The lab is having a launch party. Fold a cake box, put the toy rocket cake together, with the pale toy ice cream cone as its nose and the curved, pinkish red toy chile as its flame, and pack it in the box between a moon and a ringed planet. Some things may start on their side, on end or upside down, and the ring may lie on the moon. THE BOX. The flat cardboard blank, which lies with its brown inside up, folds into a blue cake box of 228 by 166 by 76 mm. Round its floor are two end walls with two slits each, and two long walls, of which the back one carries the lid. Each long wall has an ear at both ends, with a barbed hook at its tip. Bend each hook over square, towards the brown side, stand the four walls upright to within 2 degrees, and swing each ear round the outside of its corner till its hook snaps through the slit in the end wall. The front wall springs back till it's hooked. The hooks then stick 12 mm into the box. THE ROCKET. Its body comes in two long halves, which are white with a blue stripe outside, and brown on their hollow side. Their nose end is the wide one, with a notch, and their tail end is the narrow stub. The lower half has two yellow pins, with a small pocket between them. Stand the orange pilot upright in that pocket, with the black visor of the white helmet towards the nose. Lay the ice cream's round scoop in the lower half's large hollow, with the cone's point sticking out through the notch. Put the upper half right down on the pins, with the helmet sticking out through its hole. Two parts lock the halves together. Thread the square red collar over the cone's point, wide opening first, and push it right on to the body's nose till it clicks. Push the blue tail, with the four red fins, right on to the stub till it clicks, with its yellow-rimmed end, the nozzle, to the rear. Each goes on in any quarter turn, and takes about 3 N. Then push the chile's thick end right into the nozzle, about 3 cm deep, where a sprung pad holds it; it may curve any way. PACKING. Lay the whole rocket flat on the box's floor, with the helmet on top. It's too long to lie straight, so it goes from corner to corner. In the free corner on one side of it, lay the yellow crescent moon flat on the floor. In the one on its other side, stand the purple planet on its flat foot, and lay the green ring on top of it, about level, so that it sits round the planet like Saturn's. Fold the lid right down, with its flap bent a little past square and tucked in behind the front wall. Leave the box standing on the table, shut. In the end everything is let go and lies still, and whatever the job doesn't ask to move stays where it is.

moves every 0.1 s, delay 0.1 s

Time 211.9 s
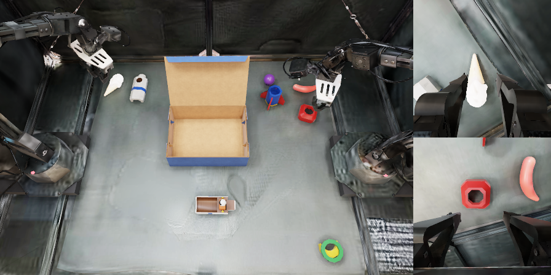C564 R580693374500600499469499405060 L404694398498600496421501561035

L500502502
hold
hold
hold
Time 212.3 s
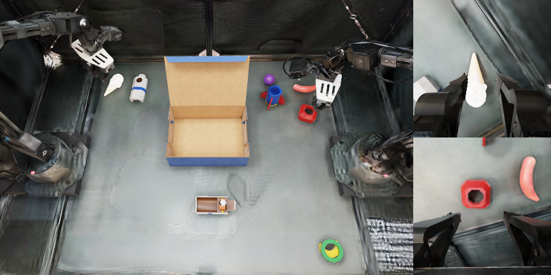C564 R580693374500600499469499405060 L404694398498600495420501560035

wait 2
L503503497
L507504493
L509508492
L509511490
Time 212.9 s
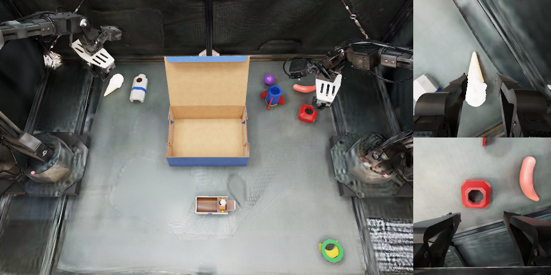C564 R580693374500600499469499405060 L404695399498600496419501559035

L506513491
L503513493
L501517493
L501522494
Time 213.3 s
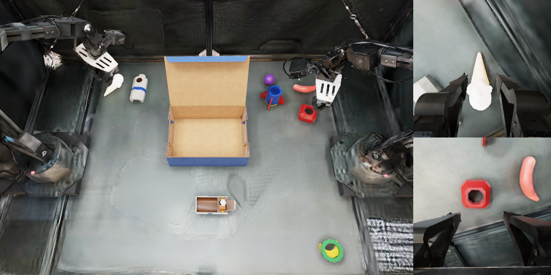C564 R580693374500600499469499405060 L406698398498600496419501559035

L501524494
L501525493
L500521493
L500518493
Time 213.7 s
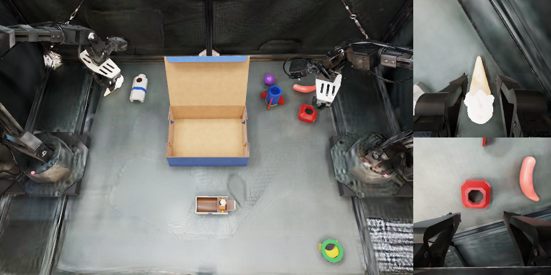C564 R580693374500600499469499405060 L406705397498600496419501559035

L500512493
L501508493
L501504494
L500503494
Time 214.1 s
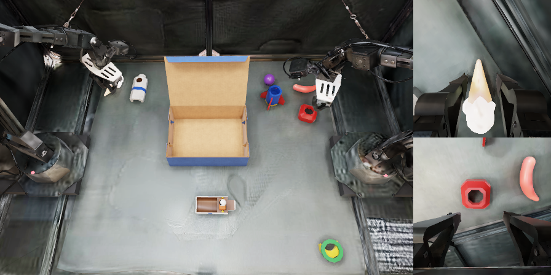C564 R580693374500600499469499405060 L406709397498600496419501559035

L500502494
L501503494
L501502496
L501501497499501500483
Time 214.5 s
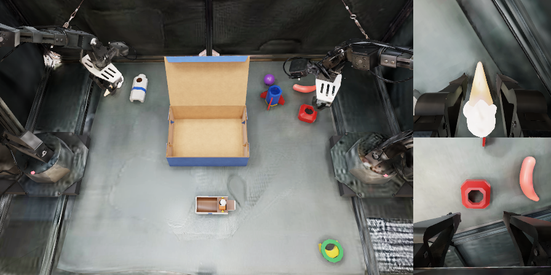C564 R580693374500600499469499405060 L406709396498600495419501559035

L501500498500500500483
L500501498499500500491
hold
hold
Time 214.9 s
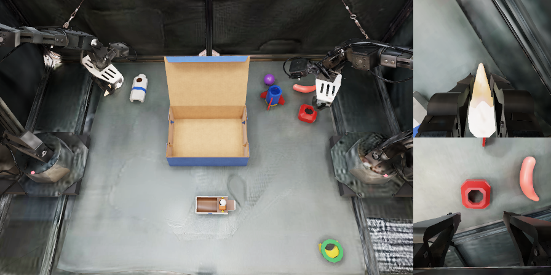C564 R580693374500600499469499405060 L406709396497600495420501560019

hold
L500500499500500500489
L500500499500500500489
L500500500500500500491
L500500499500500500491
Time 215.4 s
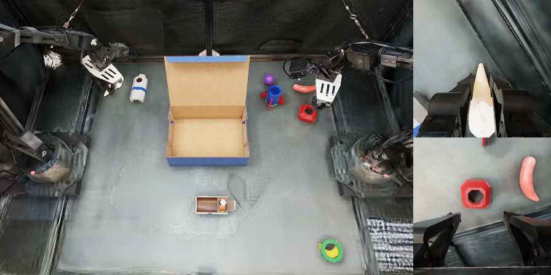C564 R580693374500600499469499405060 L406709396497600495420501560018

L500500499500500500491
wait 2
L500490501
L500482500
L506471495501502499490
L512463492502504499490
L519465486503507498490
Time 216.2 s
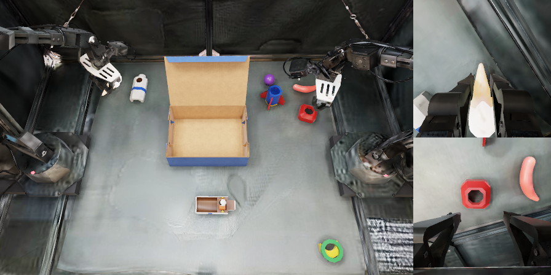C564 R580693374500600499469499405060 L406704393497600493420502560018

L523470480504508498490
L524474476504509498490
L524478473503510498490
L524481472502510498490
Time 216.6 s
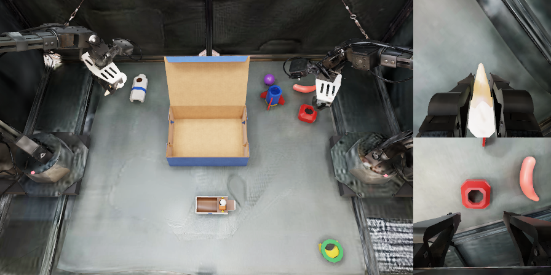C564 R580693374500600499469499405060 L414695385499600497427501568018

L524483472501510499490
L516489482501506499490
L515489481501507499490
L517488477501508499490
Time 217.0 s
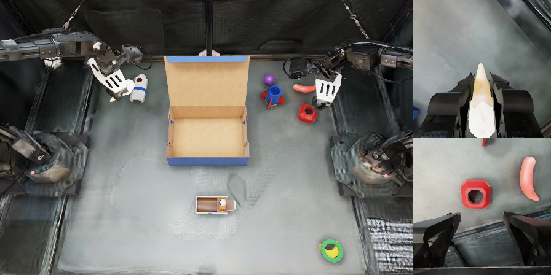C564 R580693374500600499469499405060 L421690376500600497435502576018

L522486471501511499490
L516490480501508499490
L516491480500508499490
L519491478500508500490
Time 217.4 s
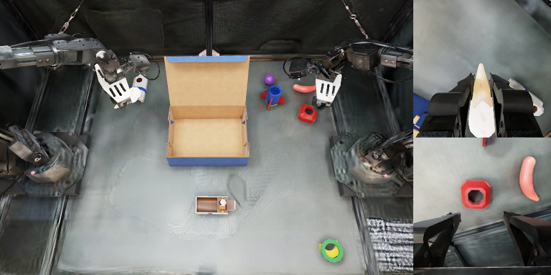C564 R580693374500600499469499405060 L427687367500600497444502583018

L525490472500511500490
L529489471500513500490
L529489471500512500490
L529490471500511500490
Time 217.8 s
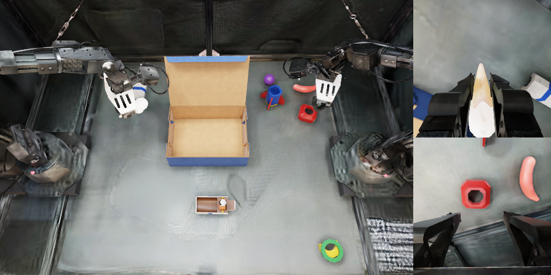C564 R580693374500600499469499405060 L435684355498600496458503591018

L520493481500507500490
L520494481500507500490
L524494478499508501490
L528494471499510502490
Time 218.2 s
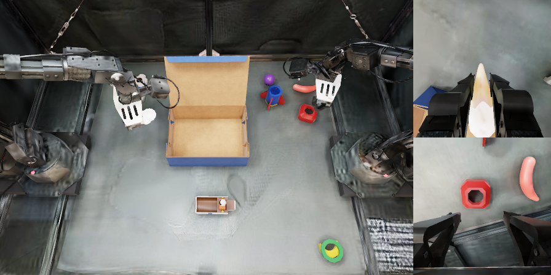C564 R580693374500600499469499405060 L440683348496600495466503594018

L530496469499511502490
L530498469500510502490
L531500470500509503490
L522499481500505501490
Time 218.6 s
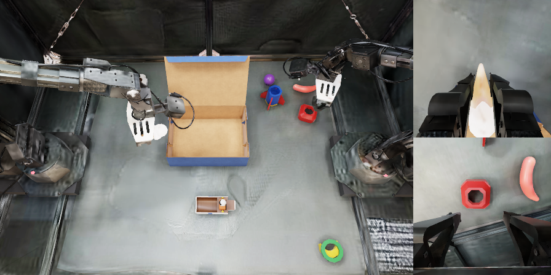C564 R580693374500600499469499405060 L449683336491599494478504598018

L521499480500505501490
L523501476500505502490
L527501469500507502490
L520500478500505501490
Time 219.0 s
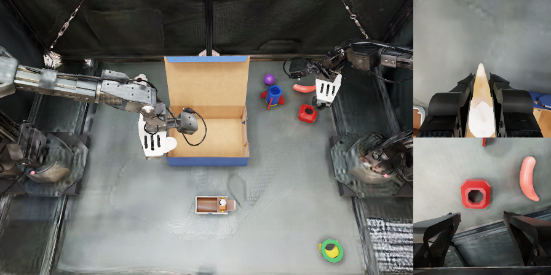C564 R580693374500600499469499405060 L455684328486599494485504599018

L521501479500504501490
L526503477501504501490
L530505471501505501490
L522501479500504500490
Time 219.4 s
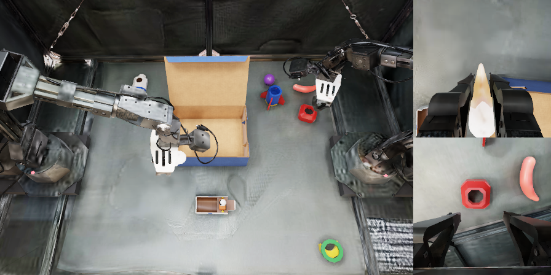C564 R580693374500600499469499405060 L462686319483598495491503600018

L520504479500503501490
L524505477501503501490
L527508470501504501490
L519503477501504500490
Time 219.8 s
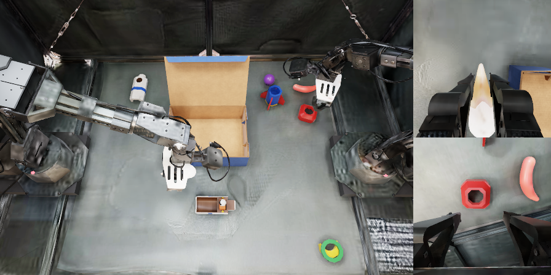C564 R580693374500600499469499405060 L468690311479598496496503600018

L519504479
L521506482500501499490
L521506480
L519504481500502499490
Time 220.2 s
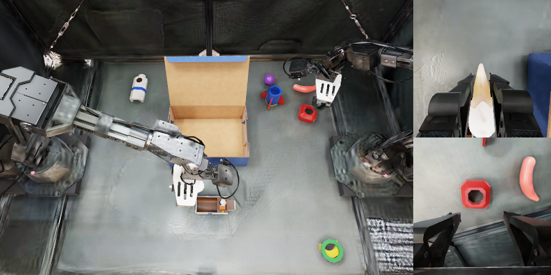C564 R580693374500600499469499405060 L473694303477597498499502600018

L516502485
L514500489
L512499491501500498490
L511499493
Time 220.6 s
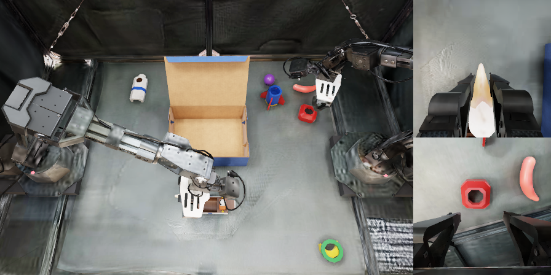C564 R580693374500600499469499405060 L477696298476597498501502600018

L511499493500501498490
L511498493
L510497494
L510497494
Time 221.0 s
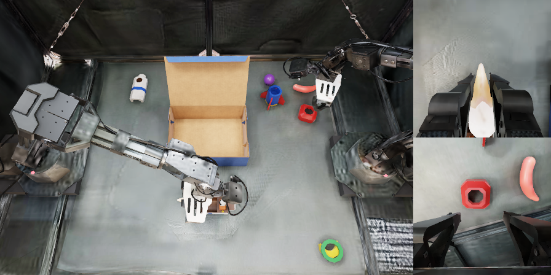C564 R580693374500600499469499405060 L478698296475597499501502600018

L509495496
L507494498
L507493498
L507493499
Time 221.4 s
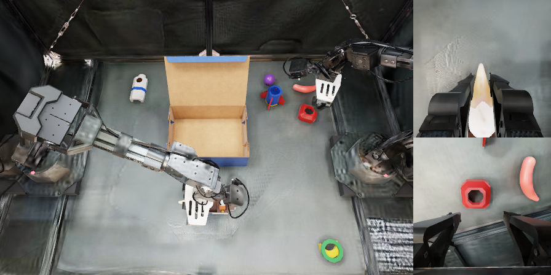C564 R580693374500600499469499405060 L479699295475597499502502600018

L506493499
L506494499
L505495500
L503495500
L503496500
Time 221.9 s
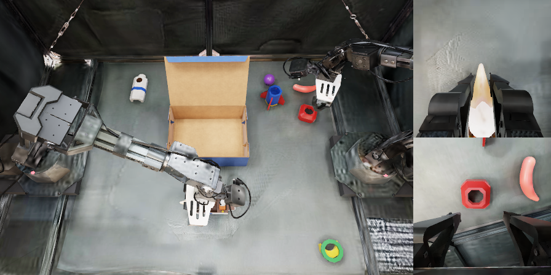C564 R580693374500600499469499405060 L480698294476597498501502600018

L502497500
L501497500
L500498500
hold
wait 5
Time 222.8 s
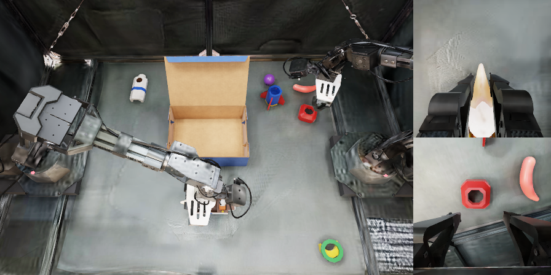C564 R580693374500600499469499405060 L481698294477597499501502600018

hold
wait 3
L500503501500501499490
L500505501500501496490
L499508500500501497490
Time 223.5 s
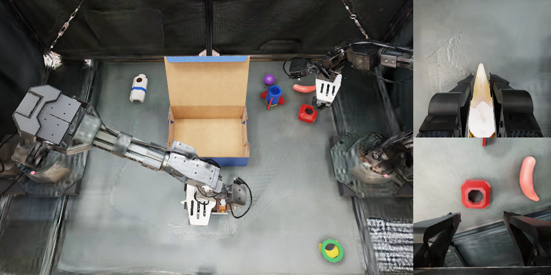C564 R580693374500600499469499405060 L481698294479598499502502600018

L499509500
L498511500
L499511501500501499490
L498512501
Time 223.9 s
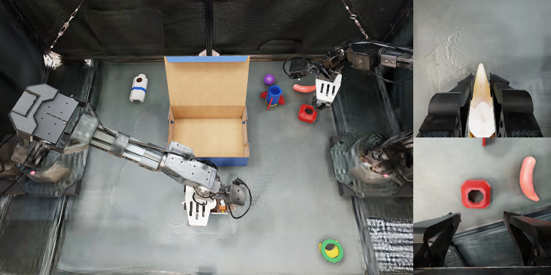C564 R580693374500600499469499405060 L481700294481598498502502600018

L498512501
L497512501
L497514501
L497513501
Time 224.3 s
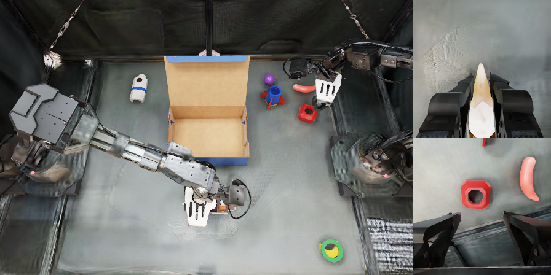C564 R580693374500600499469499405060 L481701294483599498502502600018

L497513501
L496514501
L496512501
L495512501501501503490
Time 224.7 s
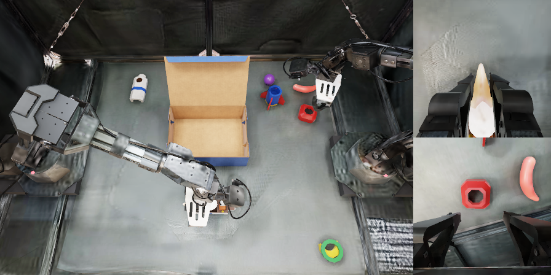C564 R580693374500600499469499405060 L482702294484599498502502600018

L495511501501501503490
L495510502
L496510502
L497508501
L498505500
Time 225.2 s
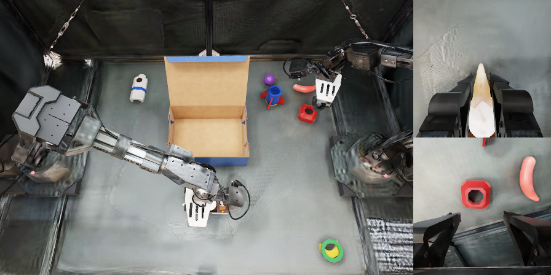C564 R580693374500600499469499405060 L481704294482598499502502600018

L499502500
hold
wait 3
L500500501500500500504
hold
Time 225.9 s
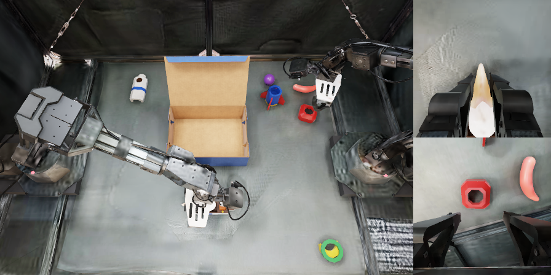C564 R580693374500600499469499405060 L481705294482598499502502600018

L500500500500500500490
hold
L500500500500500500504
L500500500500500500514
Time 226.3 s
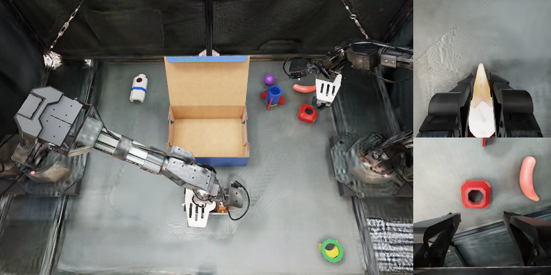C564 R580693374500600499469499405060 L481705294481598499503502600018

L500500500500500500506
L500500500
hold
hold
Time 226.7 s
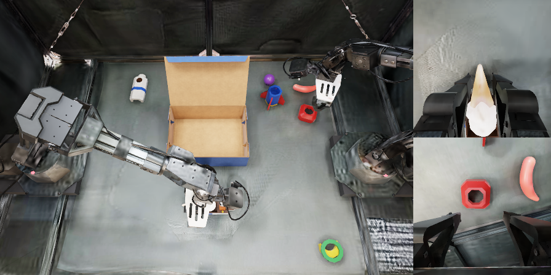C564 R580693374500600499469499405060 L481705294481598499503502600024

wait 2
L501499500
hold
L500495500
L500491500
L500480501
L501471502
L500460511498506496500
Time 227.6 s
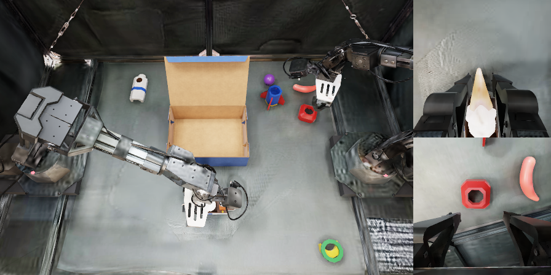C564 R580693374500600499469499405060 L479703295479598500503501600024

L498454520496511493500
L493455533495514492500
L488459541496515492500
L488465543496514492500
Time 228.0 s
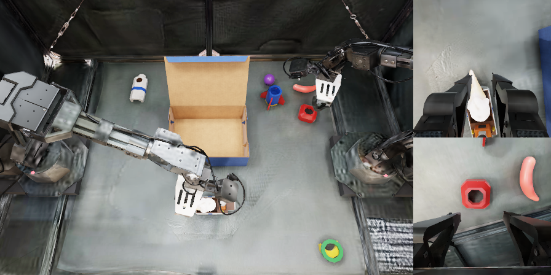C564 R580693374500600499469499405060 L477691301484599498520506598024

L488470540497514492500
L490478532498511494500
L489480531499511494500
L487480534499512493500
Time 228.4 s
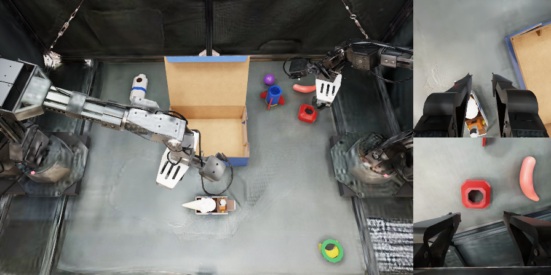C564 R580693374500600499469499405060 L471682314491600496540507591024

L489482530499510494500
L488484533500510494500
L487485535500512493500
L488486531500510494500
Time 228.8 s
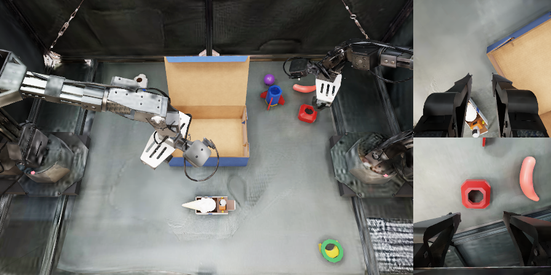C564 R580693374500600499469499405060 L467677323497600496554505584024

L488488533501509494500
L487490536502511495500
L487491536502510495500
L485492537502510495500
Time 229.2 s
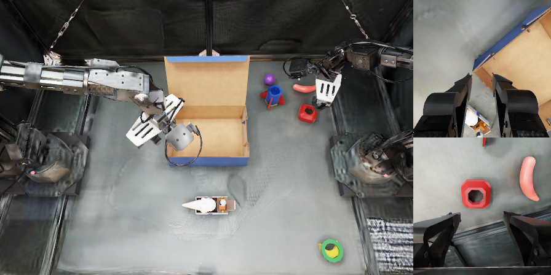C564 R580693374500600499469499405060 L462673334503600497567501574024

L484493537503512495500
L485494534503510495500
L485498535503510497500
L484501537503510498500
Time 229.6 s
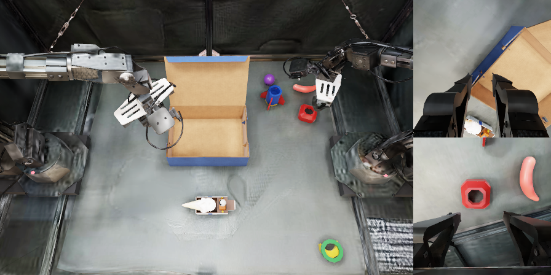C564 R580693374500600499469499405060 L457671345508600499578494562024

L484503539503510499500
L483504540504510500500
L482506539504510500500
L481507539504510500500
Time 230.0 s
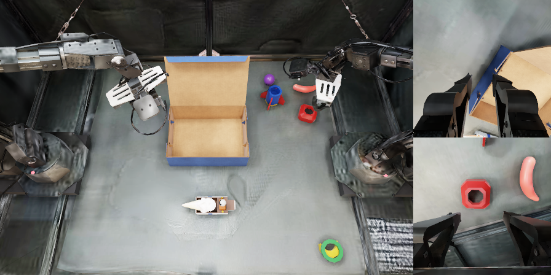C564 R580693374500600499469499405060 L451672358509600502587491548024

L481509540503510501511
L481511540502511502511
L484512534501509503507
L484516532500508504515
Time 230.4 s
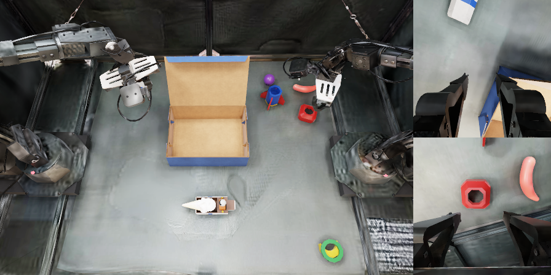C564 R580693374500600499469499405060 L445674371509599505594490532034

L484519533500509504514
L486517530500507503508
L485517530500507503512
L484519532500509504511
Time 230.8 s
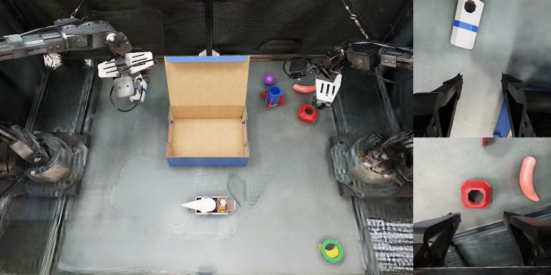C564 R580693374500600499469499405060 L440679381506600504598493519051

L485517530499508504506
L486518530499508503500
L489518528499508502500
L490518526498506502500
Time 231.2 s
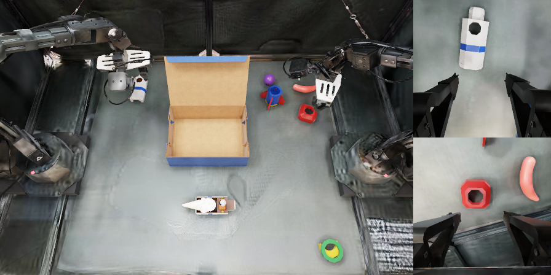C564 R580693374500600499469499405060 L435686390502600503600498506059

L492514522498504502500
L494511518499503502500
L494509515499503501500
L495508513
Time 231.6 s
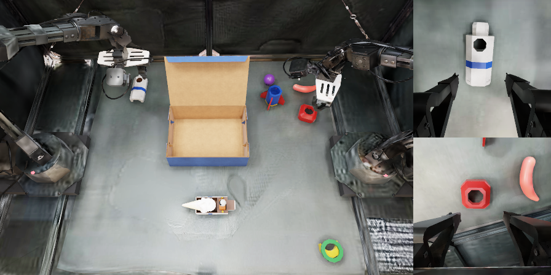C564 R580693374500600499469499405060 L432691396500600501600500497059

L494507512499501501500
L496506511499501501500
L496505511
L495506510499501500500
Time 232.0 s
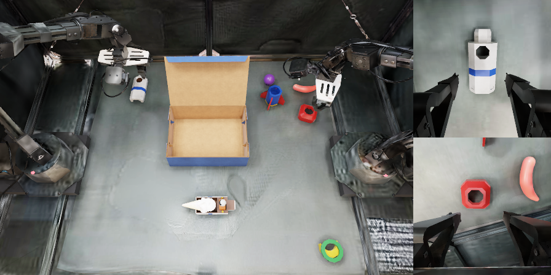C564 R580693374500600499469499405060 L431693398499600500600501494059

L495505510
L497504508
L498502506
L500500505
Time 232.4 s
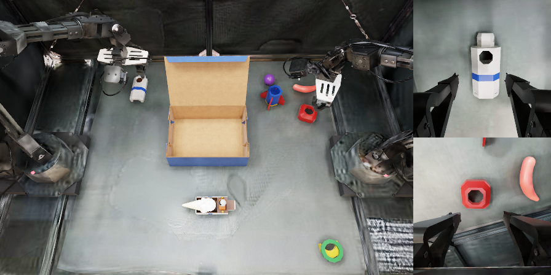C564 R580693374500600499469499405060 L430694400499600500600501492059

L499500504
L499500504
L499501503
L499500502
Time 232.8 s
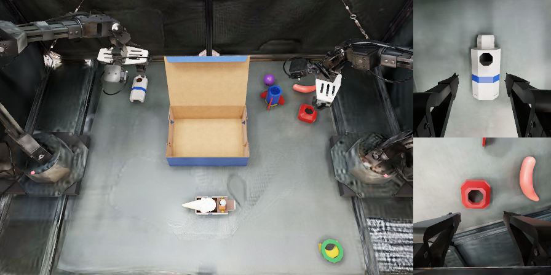C564 R580693374500600499469499405060 L430694401499600500600501493059

hold
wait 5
L502506497
L505510494
L507517491
